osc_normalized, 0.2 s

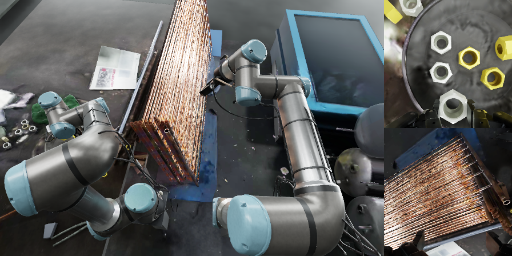R 457 31 361, 26 43 -87, -86 50 -1, 87. L 280 645 84, 0 0 -100, 77 63 0, 40. Camera -164 45 1037, 51 4 -86, 11 -99 2

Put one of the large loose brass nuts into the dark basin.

[0.000, 0.000, 0.000, 0.000, 0.000, 0.000, -1.00, -0.002, 0.007, -0.100, -0.001, -0.001, -0.040, 1.00]
